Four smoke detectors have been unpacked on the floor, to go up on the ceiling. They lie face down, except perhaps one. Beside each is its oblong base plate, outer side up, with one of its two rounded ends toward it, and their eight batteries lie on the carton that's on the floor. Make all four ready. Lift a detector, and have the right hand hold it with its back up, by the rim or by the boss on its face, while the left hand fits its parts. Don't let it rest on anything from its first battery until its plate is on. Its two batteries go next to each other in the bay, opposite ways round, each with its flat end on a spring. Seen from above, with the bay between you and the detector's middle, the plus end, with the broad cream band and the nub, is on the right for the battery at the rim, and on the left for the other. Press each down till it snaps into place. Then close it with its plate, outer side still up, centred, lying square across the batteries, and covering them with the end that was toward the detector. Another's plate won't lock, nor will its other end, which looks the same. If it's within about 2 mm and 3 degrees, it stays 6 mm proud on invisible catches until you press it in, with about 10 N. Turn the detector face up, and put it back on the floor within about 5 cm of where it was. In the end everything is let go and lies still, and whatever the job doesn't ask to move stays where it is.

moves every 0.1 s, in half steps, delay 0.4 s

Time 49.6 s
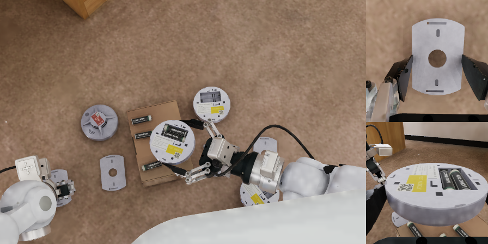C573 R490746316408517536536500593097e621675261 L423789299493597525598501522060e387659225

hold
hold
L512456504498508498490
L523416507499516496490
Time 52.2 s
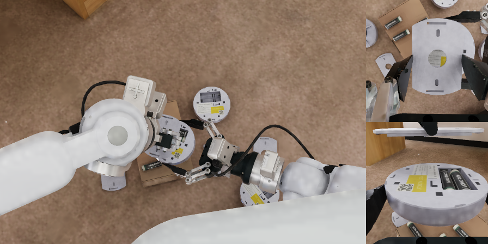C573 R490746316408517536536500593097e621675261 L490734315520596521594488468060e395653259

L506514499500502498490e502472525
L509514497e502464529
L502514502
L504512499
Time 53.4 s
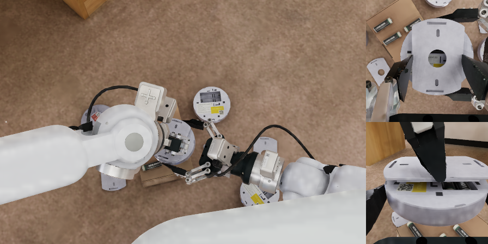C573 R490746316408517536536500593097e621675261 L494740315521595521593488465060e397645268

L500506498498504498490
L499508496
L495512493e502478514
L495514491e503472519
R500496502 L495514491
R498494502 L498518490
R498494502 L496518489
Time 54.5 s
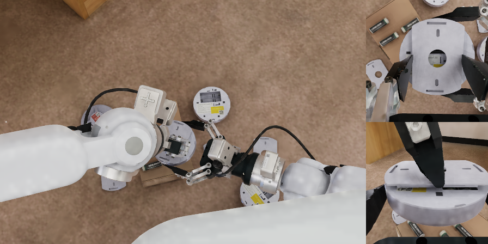C573 R491747316408518536536500593097e621674261 L495742315523595521592486463060e397642270

R498496502 L496508489
R498496502 L496508489
R498496502 L496510489
R498496502 L496510489
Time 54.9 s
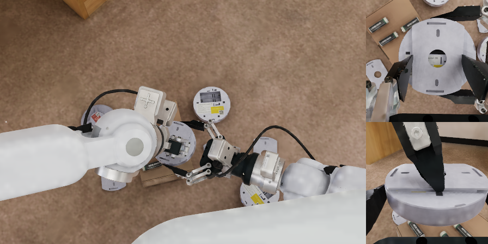C573 R491747316408518535536500593097e621674261 L495743315523595521592486464060e398641271

R498496502 L496498497
L497488506
L497490504
R502504498 Le503490509
R503508496 Le503492507
R503508496
R503508496
R503508496
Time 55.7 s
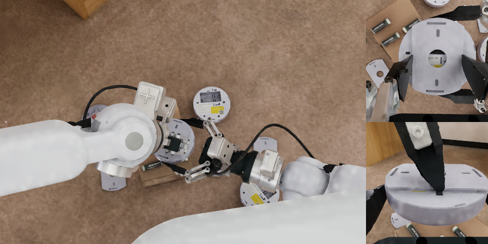C573 R490745317408516536536499593097e621674261 L494741315522595520592486463060e398640272

R503508496
R502506498
R504506499
R504504499
R502504500
R502504500
R502504500
R502504500
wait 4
L502500500500500500519
L502500500500500500519
L500500500500500500517
R496490499 L495502503500500502506
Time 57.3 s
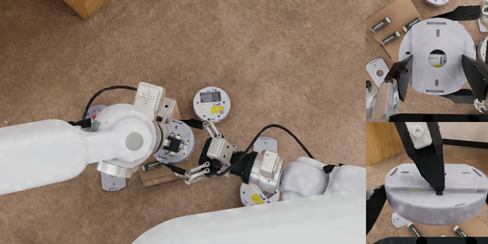C573 R490745316408517536536500593097e620675261 L494742315522595520592486464060e398639272

R496490499 L495502503
R496492499 L497502504
R498494500
R498496500 L498470500
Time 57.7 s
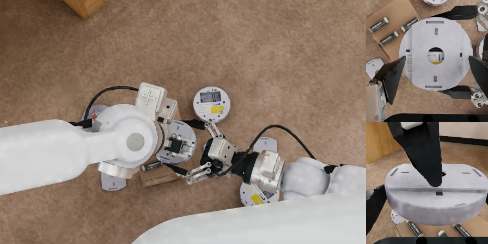C573 R491747316408518536536500593097e621675261 L495741315522595520592486463078e398639272

L498440500
R500500500459508516490 L502430502511498494488
R500500500416514532490 L500440498518498489488
R500500498406516536490 L495454481518498489491
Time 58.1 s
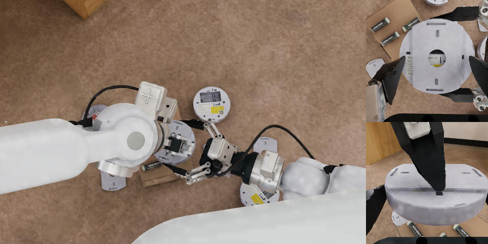C573 R490746316408517536536500593097e621675261 L494741315522596519592487463078e398638272

R500502500408518535490e495518465 L493458479520498489500
R498502498408518535490e494522457 L487468464520498489500
R500500500405520538490 L482476455518498489500
R500498500405518538490 L483506453516498488500
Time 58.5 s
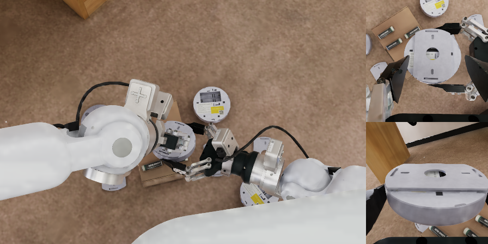C573 R491745316408517535539542582097e620675260 L494728315525593528592486464068e392634267

R500500498410516535490 L486530459518498489500
R500500498448510521490 L489530468509500493500
R498500498451510519490e494512475 L493530479507498495500
R498500498436512525490 L497528493513498492500
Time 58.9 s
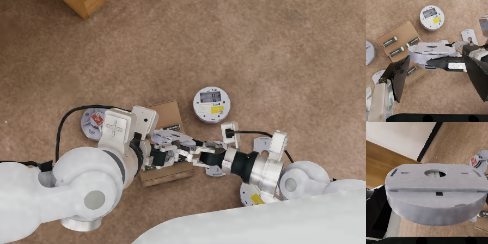C573 R490746317408518536528592526097e620678254 L491722311532584543592484463067e385633254

R498494498444512524490 L492536485509498493500
R498496498457508520490 L491530495507498497500
R496496497463506517490 L498524498505498497500
R498500500470506512490 L500520500505498497500
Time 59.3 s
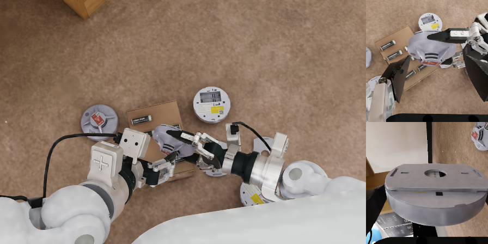C573 R491746317408518536510597476097e619680250 L490727307537577552591482462067e382635245

R500500498472504510490 L502518498505500497500
R499498496472504512490 L502518500505500497500
R498496498474506512490 L502518500505500497500
R496498497480504509490 L502516500
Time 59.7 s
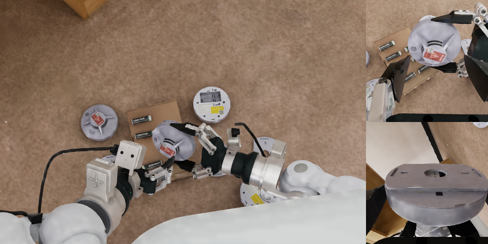C573 R491746317408518536496586449097e618681248 L489731306539573557591481462067e382638243

R497496495491500505490 L500510498
R498496500
R498496500
hold
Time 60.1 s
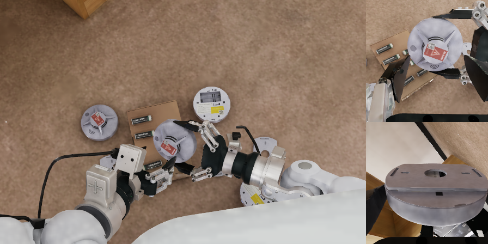C573 R491746317409518536488573433097e618681247 L489734307541569560590480462067e382640243

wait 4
L507514507
L512524516
L510526518500498500500
L502514512
L502510510
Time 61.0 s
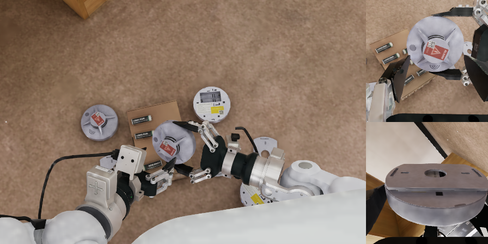C573 R491746316408518535487570430097e618681247 L490736307541569560590480461067e383641243

L504510513
L504510513
L502512512
L502510512
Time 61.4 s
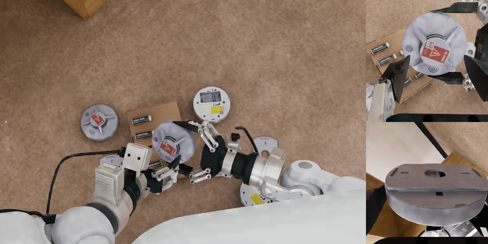C573 R491746316408518535487570430097e618681247 L492740309541569560590480462067e385644247

L504510513
L502508510
L501502506500498500460
L499500504500498500460
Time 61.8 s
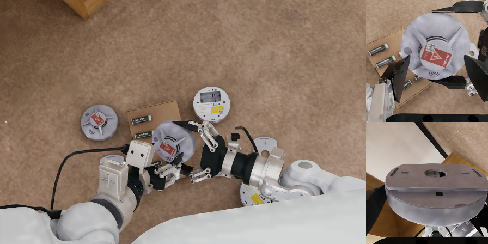C573 R491746316408518535486570430097e618681247 L493742311541569560590480462067e387646249

L500498502500500500460
L500498502500500500460
L500498502500500500460
L500498502500500500460
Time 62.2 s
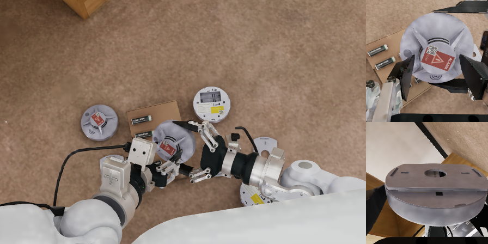C573 R491746316408518535486570430097e618681247 L493743312540569560590480462051e388647250

hold
hold
hold
hold
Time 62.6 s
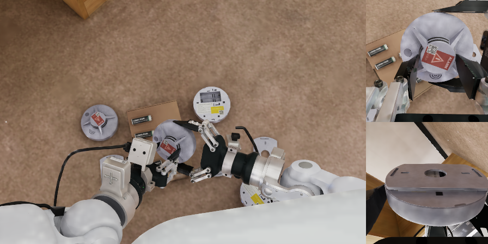C573 R491746317408518536486570430097e618681247 L493743312540569560590480462046e388647250

R498500498500500500514
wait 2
R504506501
R506506501
R504506501
R504504501
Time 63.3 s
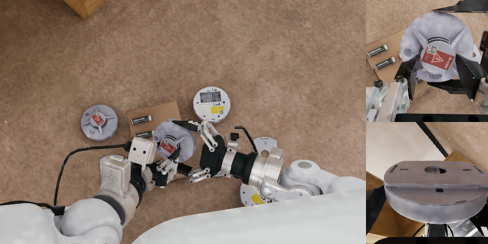C573 R490745316408517535486570430097e618681247 L494743312540569560590480462046e388647250

R530498490
R558492478
R549496483
R547494483
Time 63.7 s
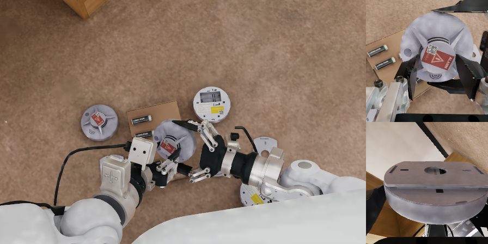C573 R490745316408517535486570430097e619681247 L494743312540569560590480462046e388647250

R556484478
R547494483e527474480
R529506494501496490481e518482490 L471502508495500505490
R524512504504492484481 L441502515490502511490
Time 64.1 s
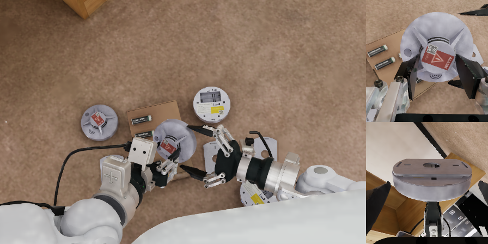C573 R499744313408518535486570430097e624676245 L494743312540569560590480462046e388647250

R529512510507492481485 L430498522488502512490
R527512512507492479495 L434496523488504510490
R525510510507490479500 L432496522490504511490
R525512510509490481500 L428498524490502513490e484472471
